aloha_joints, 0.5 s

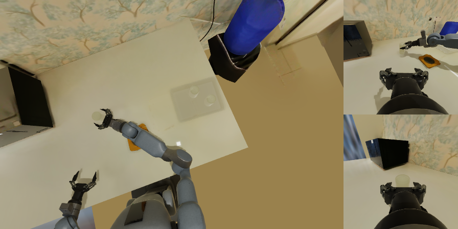R joints -21 87 -26 61 27 -16 -11, 624 235 85, 52 75 -41, 82 -57 0, 96. L joints 110 -80 -73 -135 -14 33 44, 294 326 157, 77 -23 -59, -28 -96 2, 103. Camera 371 -217 1273, 12 -3 -99, -24 -97 0
[1.921, -1.390, -1.266, -2.351, -0.246, 0.580, 0.774, 1.00, -0.366, 1.513, -0.447, 1.058, 0.477, -0.275, -0.192, 0.93]

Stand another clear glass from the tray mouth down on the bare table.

[1.921, -1.390, -1.266, -2.351, -0.246, 0.580, 0.774, 1.00, -0.478, 1.273, -0.415, 1.453, 0.556, -0.408, -0.082, 0.93]
